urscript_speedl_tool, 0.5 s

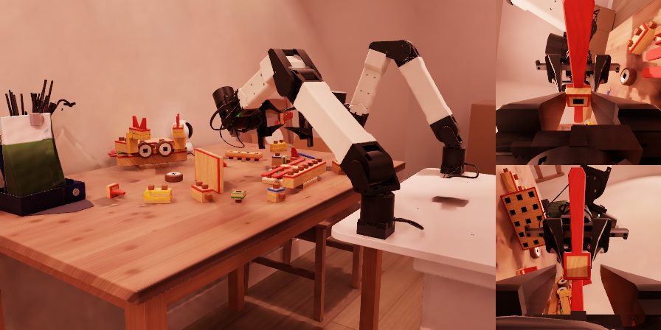R 121 167 1437, -88 -6 -48, -6 -97 23, 49. L 95 166 1420, 78 9 61, 7 97 -23, 31. Camera 334, 0 21 98, 100 0 0

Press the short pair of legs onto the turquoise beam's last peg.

speedl(in_tool([0.000, -0.001, 0.009, 0.00, -0.01, 0.00]), a=5) # right
rq_move(200) # right
speedl(in_tool([0.000, 0.000, 0.000, 0.00, 0.00, 0.00]), a=5) # left
rq_move(202) # left
